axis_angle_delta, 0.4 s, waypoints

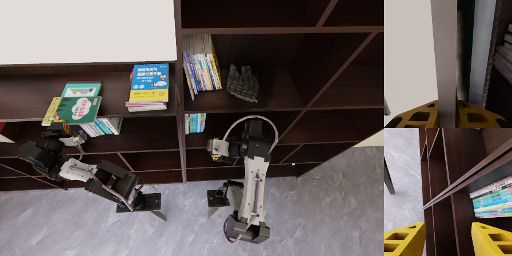R 149 -139 366, 36 64 -68, 92 -11 38, 40. L 270 478 426, 100 0 -3, -3 2 -100, 11. Camera -159 -23 1056, 52 -3 -86, -5 -100 1

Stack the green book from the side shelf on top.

right position: 0.0 0.1 0.0; rotation: -0.18 0.94 -0.30 0.6; gripper: 4.0
left position: 0.0 0.6 -0.6; rotation: -0.70 0.13 -0.71 2.2; gripper: 0.0
